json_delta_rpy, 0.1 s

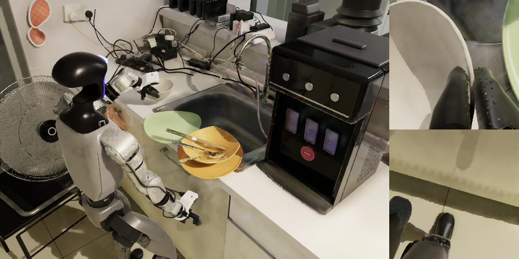R 249 -186 -275, 56 -2 -83, 7 -99 7, 77. L 431 165 99, 71 -24 -66, -61 -67 -42, 5. Camera -443 -793 784, 63 54 -56, 65 -76 0

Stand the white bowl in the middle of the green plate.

{"left": {"position": {"x": -14.6, "y": -18.5, "z": 0.6}, "rotation": {"roll": 0.1, "pitch": 0.0, "yaw": -3.3}, "grip": 0.00}}
